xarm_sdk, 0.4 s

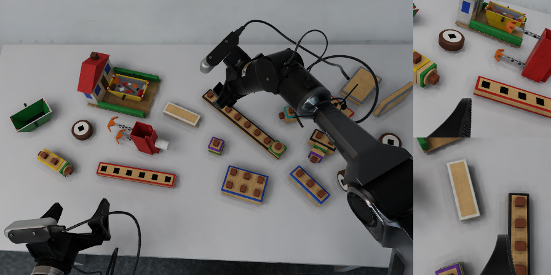R 443 -2 156, 39 41 -82, 76 -65 4, 50. L 173 285 144, 92 -8 -39, 1 -97 23, 100. Camera 1 -6 849, 41 6 -91, 1 -100 -6
right.set_servo_cartesian([443.1, -2.0, 156.5, 177.2, -34.6, 51.3])
right.set_gripper_position(428)
left.set_servo_cartesian([172.8, 285.5, 144.4, 149.8, -63.2, 27.9])
left.set_gripper_position(850)

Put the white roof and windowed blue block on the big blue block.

right.set_servo_cartesian([446.6, 40.7, 117.5, 177.8, -32.3, 57.5])
right.set_gripper_position(421)
left.set_servo_cartesian([172.8, 285.5, 144.5, 149.8, -63.2, 27.9])
